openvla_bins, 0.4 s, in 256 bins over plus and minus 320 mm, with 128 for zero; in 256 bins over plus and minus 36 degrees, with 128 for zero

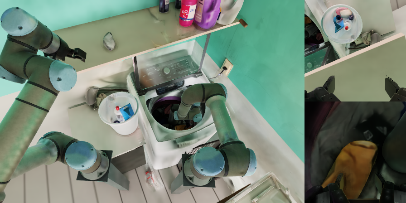R 304 231 1634, -22 70 67, -44 -69 57, 60. L -350 -190 756, 3 7 100, -100 -5 3, 88. Camera 603, -1 -53 -85

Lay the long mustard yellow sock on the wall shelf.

128 129 129 128 131 129 173 128 128 128 128 128 128 255
